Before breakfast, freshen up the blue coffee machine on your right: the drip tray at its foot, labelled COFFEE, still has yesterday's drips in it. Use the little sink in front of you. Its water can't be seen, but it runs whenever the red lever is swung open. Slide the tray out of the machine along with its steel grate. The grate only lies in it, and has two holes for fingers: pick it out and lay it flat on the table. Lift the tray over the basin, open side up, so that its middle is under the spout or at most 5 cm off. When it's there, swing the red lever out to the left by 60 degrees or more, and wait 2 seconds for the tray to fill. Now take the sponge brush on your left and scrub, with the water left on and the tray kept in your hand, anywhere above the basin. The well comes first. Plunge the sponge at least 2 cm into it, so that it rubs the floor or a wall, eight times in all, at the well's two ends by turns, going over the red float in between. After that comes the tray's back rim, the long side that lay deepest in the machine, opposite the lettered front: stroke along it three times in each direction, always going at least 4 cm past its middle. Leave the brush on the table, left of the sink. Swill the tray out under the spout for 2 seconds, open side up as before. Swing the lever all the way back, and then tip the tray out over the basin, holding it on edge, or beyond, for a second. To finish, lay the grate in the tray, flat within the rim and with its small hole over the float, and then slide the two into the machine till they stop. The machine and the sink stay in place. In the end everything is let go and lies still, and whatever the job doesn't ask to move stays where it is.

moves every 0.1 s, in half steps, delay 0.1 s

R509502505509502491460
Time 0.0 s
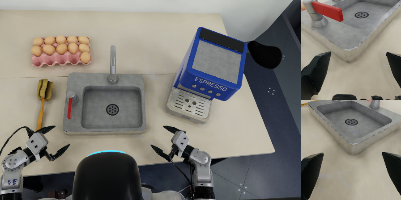C563 R537698313417526550551496586082e567681243 L452705308569530566568507427082e434684236

R519504510516502483460
R542510520532504465472
R558514528546506452491
R567514535559508440500
R569514536560508437500
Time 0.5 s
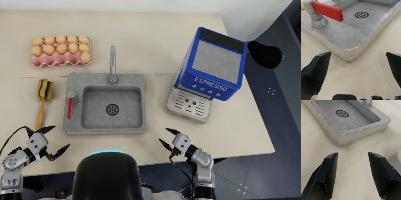C563 R543700317425532558549469581042e566681243 L452705308569530566568507427082e434684236

R572514536561506435500
R573514534560506434500
R569516532558506438500
R566516528555506439500
R551514520543504453500
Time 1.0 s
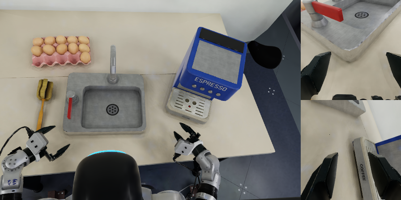C563 R558702324445532577526419552042e565684247 L452705308569530566568507427082e434684236

R538514513530502464500
R520508506515500481500
R510504503507500490500
R504496502
R504494502
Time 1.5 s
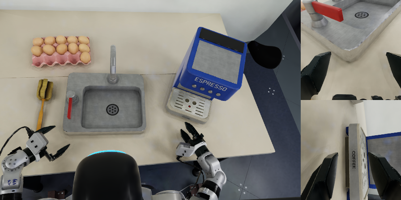C563 R564705326453529583509408537042e565684251 L452705308569530566568507427082e434684236

R501494503
R501494503
R501496503
R501496503
R501496503
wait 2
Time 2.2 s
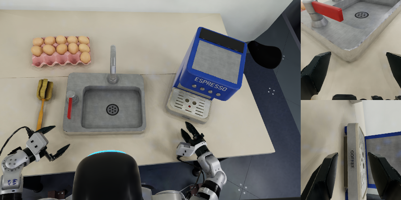C563 R564704327453528584509407536042e565683254 L452705308569530566568507427082e434684236

R504504518497498501500
R509510534
R513518548494496499500
R513530548491496500500
R513528543491496500500
R512530533490498502500
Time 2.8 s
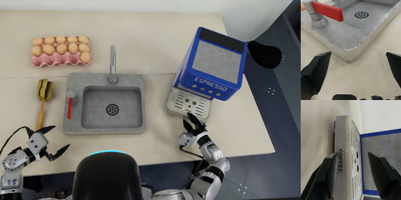C563 R567702339451525584509406533042e567678266 L452705308569530566568507427082e434684236

R508526511500498496500
R510512503515500492500
R512496504525500486500
R511488506527500487500
R510488507519500490500
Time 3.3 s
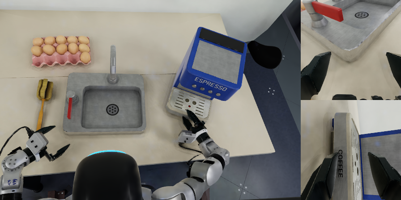C563 R566704340451521584507404528042e566672276 L452705308569530566568507427082e434684236

R509490509513500493500
R508492511507500495500
R508492511506500497500
R508492511506500497500
R508492511506500497500
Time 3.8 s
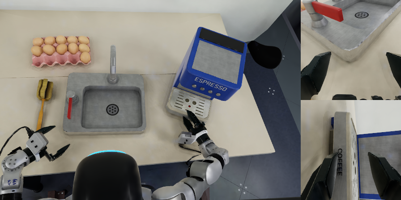C563 R567704339451518585505403524042e566672277 L452705308569530566568507427082e434683236

R508492511506500497500
R508492511506500497500
R506490510505502496460 L504480497501504503460
R506490510505502496460 L510462494501508507460
R505484512508502497472 L520418488501516514460
R506478514511504497491 L529384484502524522476
R501480494512504495500 L547386488504540536488
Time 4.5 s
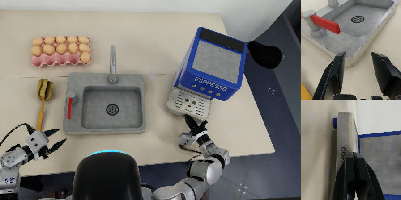C563 R567704338450519584505403525000e567674272 L455693307571535560560513421030e429678239

R495480470513504493500 L561408496505552546500
R482466441517504493500e504562355 L566450508506558553500
R469466421516500495500 L567486510501560555500
R450446410526496493500 L564512516500558556500
R437432413536494492500 L558522519498556560500
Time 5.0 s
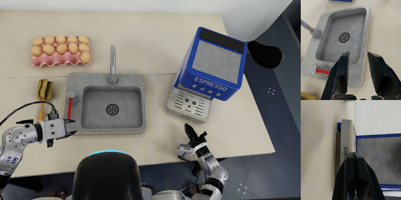C563 R564702323453515587501402517000e566682250 L469678310574560531510536407027e422665257

R402426433535488494500 L555528520497556562500
R377432451528482494500 L552528521497556562500
R358452466517470493500 L550528524499556563500
R353468470512460495500 L549522528502556564500
R352486476505446496500 L548516530505558564500
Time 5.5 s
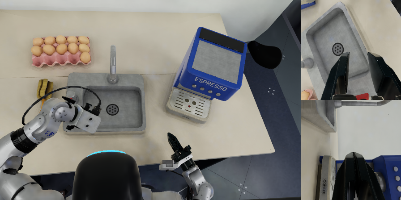C563 R539690312440500580497400498000e558686237 L483680314549587502451530418027e433655281

R352496481501438498500 L546512533508558563500e593436572
R353504483498430499500 L545508535509556561500e602432556
R357508484496430500500 L545506535507554560500
R390514485493446501500 L536506526503542547500
R420516485493460501500 L520500526505528534500
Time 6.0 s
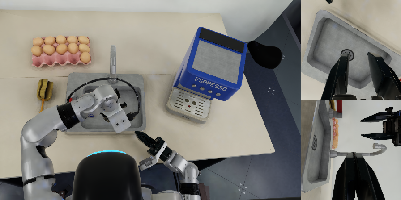C563 R510687311410499545497400494000e558689247 L496681321507600495412504452027e453645295

R456512488495480502500 L503496520502512517500
R477508492496490500500 L502494510501504507500
R492506494 L498492508
R494504495 L503488506
R495500497 L503488506
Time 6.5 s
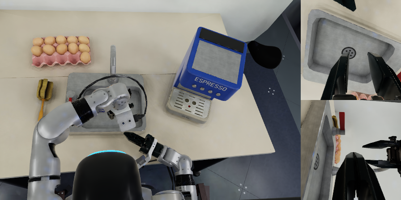C563 R506689311407501537497400496000e557690252 L495682322498600494410496457027e460642296

R495500497 L503486506
R495500497 L503490504
R496498498 L501494503
L502496501
hold
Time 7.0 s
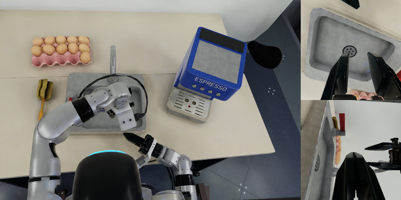C563 R505689310407500536498400496000e557690252 L496681323499600495410497456027e461641296

hold
hold
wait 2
R521502507496506500540
R542504515491514500540
R593510533482530500531
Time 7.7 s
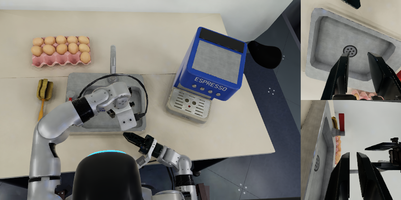C563 R506689310407501537498400497019e558689252 L496681323499600496410497456027e461641296

R630516548474544498512
R657520558471552498500
R665520560470556500500
R671530554470558500500
R673538546471560498500
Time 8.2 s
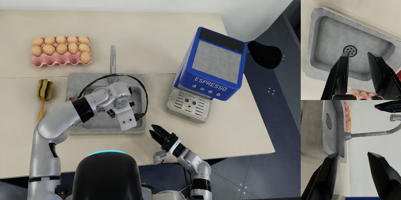C563 R533694320423512562499402518041e565684249 L496681323499600496410497456027e461641296

R666548540474558498500
R663554538474556498500
R616550541479538498500
R574542544482522500500
R534530525488508501500
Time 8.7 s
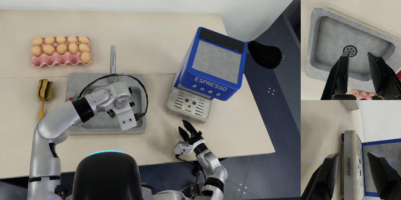C563 R562703329449525582509406534041e569680253 L496680323499600496410497456027e461641296

R520524504490504497500
R513512493495502497500
R510502498
R510500498
R510500498
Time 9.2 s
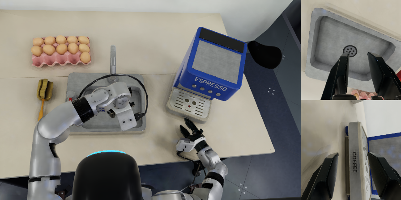C563 R564706331450528582510408538041e569679258 L496680323499600496410497456027e461641296

R506498501
R504500500
R504498500
hold
hold
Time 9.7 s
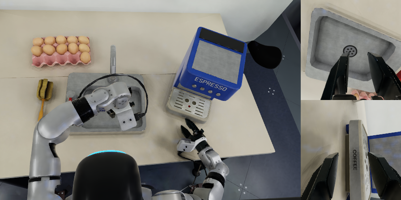C563 R565706331451529582509408538041e569679258 L496680323499600496410497456027e461641296

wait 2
R505502512499508497500
R508504524497518492500
R512500538499520493500
R512498545501518494500
R513498543501512498500
